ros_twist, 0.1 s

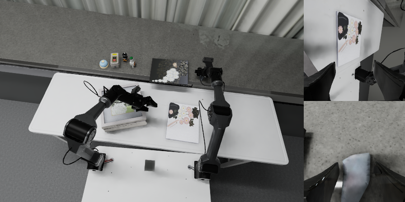R 607 -318 115, 65 -3 -76, -6 -100 0, 57. L 276 19 191, 3 -79 -62, 2 -62 79, 69. Camera -110 6 1001, 46 1 -89, 7 -100 2

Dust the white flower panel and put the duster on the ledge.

right_twist: {linear: {x: 0.002, y: 0.003, z: 0.002}, angular: {x: 0.00, y: 0.00, z: 0.00}}
right_gripper: {position: 0.056}
left_twist: {linear: {x: 0.000, y: 0.000, z: 0.000}, angular: {x: 0.00, y: 0.00, z: 0.00}}
left_gripper: {position: 0.070}
